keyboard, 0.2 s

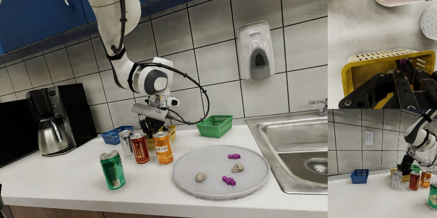R -104 254 706, -34 93 12, -87 -36 34, 12. Camera 287, -3 17 98, 98 20 0

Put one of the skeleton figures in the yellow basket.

> x9
